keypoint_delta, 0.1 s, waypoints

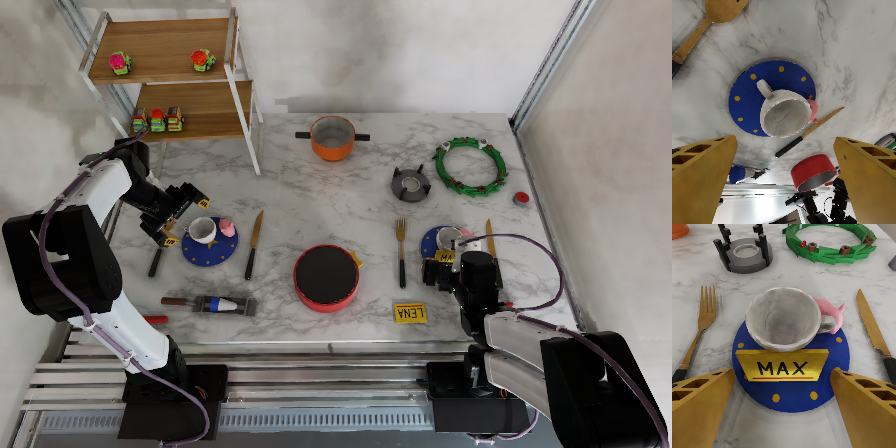R 283 822 372, 2 63 78, 100 0 -3, 88. L -331 756 443, 30 94 13, 63 -30 72, 88. Camera 850, 1 86 50, 100 -1 0

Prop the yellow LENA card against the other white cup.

R499495497498503498506501498 L500500500503499504498501497
